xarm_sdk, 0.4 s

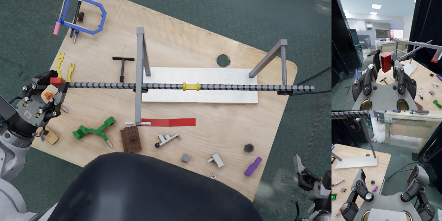R 353 -345 273, 92 26 -28, 27 -96 0, 121. L 274 303 374, 91 -31 27, -32 -95 0, 28. Camera 193 9 1092, 15 6 -99, 37 -93 0
right.set_servo_cartesian([352.9, -345.3, 273.1, 179.2, -73.9, 16.6])
right.set_gripper_position(850)
left.set_servo_cartesian([274.3, 302.9, 374.2, 0.8, -74.5, 160.3])
left.set_gripper_position(198)

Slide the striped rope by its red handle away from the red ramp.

left.set_servo_cartesian([292.4, 253.8, 374.3, 0.9, -74.6, 159.9])
left.set_gripper_position(3)
